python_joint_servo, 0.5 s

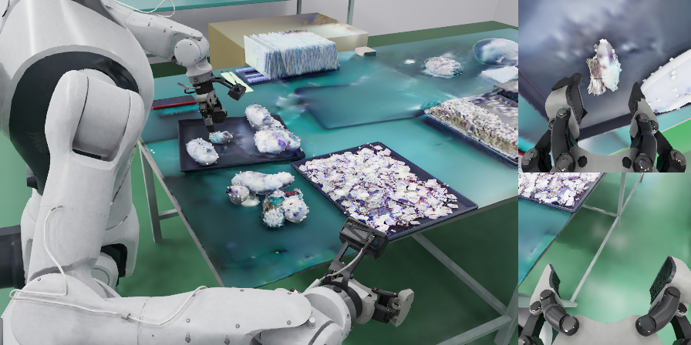R joints -111 -50 133 -95 -37 -52 27, 383 -495 124, 85 39 -34, 42 -91 0, 121. L joints 2 -11 9 -109 9 -7 -56, 376 335 64, 18 -17 -97, -62 -79 2, 56. Camera -28 -928 690, 35 78 -52, 91 -40 0
right.servo_j([-1.934, -0.870, 2.321, -1.656, -0.642, -0.911, 0.469])
right.gripper.move(0.121)
left.servo_j([0.032, -0.200, 0.164, -1.908, 0.152, -0.124, -0.979])
left.gripper.move(0.056)

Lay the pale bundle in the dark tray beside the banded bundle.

left.servo_j([-0.003, -0.499, 0.094, -2.144, -0.008, 0.729, -1.080])
left.gripper.move(0.068)
